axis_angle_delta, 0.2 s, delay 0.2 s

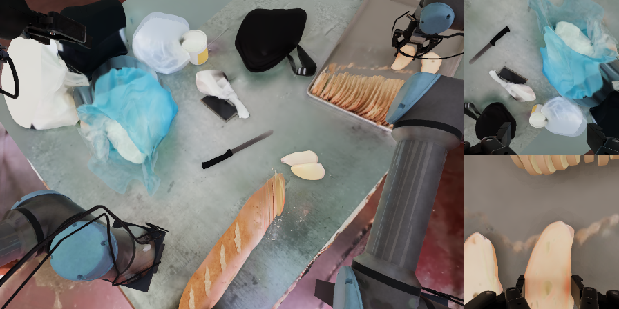R 904 -402 32, -1 -8 -100, 26 96 -8, 56. L 369 424 539, 45 1 -89, -2 100 0, 88. Camera 60 -13 892, 35 19 -92, 22 -97 -11

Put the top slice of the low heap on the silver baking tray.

right position: 0.2 -1.3 -1.2; rotation: -0.09 0.38 0.92 2.3; gripper: 5.7
